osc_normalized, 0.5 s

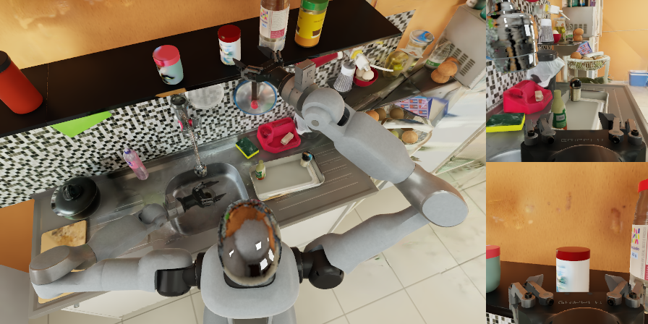R 512 -23 741, 82 57 -3, 57 -82 0, 87. L 374 98 181, 47 -86 -18, -88 -48 0, 66. Camera -177 11 1243, 54 -1 -84, -5 -100 -2

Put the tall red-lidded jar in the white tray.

[0.001, 0.002, -0.006, 0.000, 0.000, 0.000, -0.72, -0.160, 0.410, 0.076, 0.029, 0.006, -0.019, -0.30]
